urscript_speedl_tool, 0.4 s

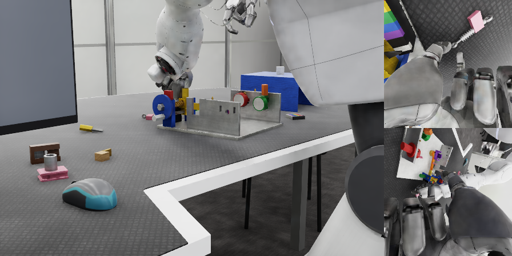R 148 -15 1418, 9 75 -65, 73 -49 -47, 30, tips -52 -77 196, -49 -115 196, -28 -79 94, -8 -80 88, 11 -86 81. L -64 228 1374, -37 92 12, -1 -13 99, 19, tips -47 85 188, -47 114 190, -26 85 90, -5 87 85, 13 92 75. Camera 251, 0 20 98, 100 0 0

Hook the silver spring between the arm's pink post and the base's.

speedl(in_tool([0.000, 0.000, 0.000, 0.00, 0.00, 0.00]), a=5) # right
rq_move(173) # right
set_thumb([0.000, 0.000, 0.000]) # right
set_index([0.000, 0.000, 0.000]) # right
set_middle([0.000, 0.000, 0.000]) # right
set_ring([0.000, 0.000, 0.000]) # right
set_little([0.000, 0.000, 0.000]) # right
speedl(in_tool([0.001, 0.000, 0.017, 0.00, 0.00, 0.00]), a=5) # left
rq_move(204) # left
set_thumb([0.000, 0.000, 0.000]) # left
set_index([0.000, 0.000, 0.000]) # left
set_middle([0.000, 0.000, 0.000]) # left
set_ring([0.000, 0.000, 0.000]) # left
set_little([0.000, 0.000, 0.000]) # left
